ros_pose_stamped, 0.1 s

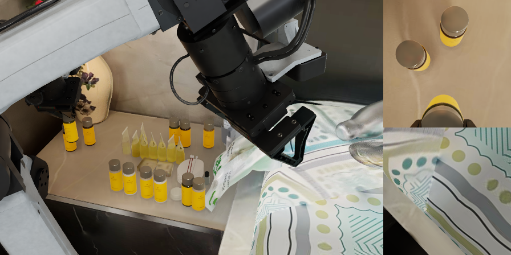R 276 -185 315, 51 2 -86, 3 -100 0, 98. L 138 315 136, 29 38 -88, 82 -57 3, 22. Camera -34 -539 615, 42 74 -53, 87 -49 0
right_pose: {position: {x: 0.2757, y: -0.1853, z: 0.3150}, orientation: {x: -0.964, y: -0.014, z: -0.267, w: 0.006}}
right_gripper: {position: 0.0981}
left_pose: {position: {x: 0.1383, y: 0.3148, z: 0.1360}, orientation: {x: -0.856, y: -0.454, z: -0.223, w: 0.103}}
left_gripper: {position: 0.0224}

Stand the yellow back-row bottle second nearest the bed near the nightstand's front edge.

right_pose: {position: {x: 0.2759, y: -0.1853, z: 0.3153}, orientation: {x: -0.963, y: -0.015, z: -0.267, w: 0.006}}
right_gripper: {position: 0.0982}
left_pose: {position: {x: 0.1006, y: 0.3301, z: 0.1247}, orientation: {x: -0.831, y: -0.492, z: -0.225, w: 0.128}}
left_gripper: {position: 0.0121}
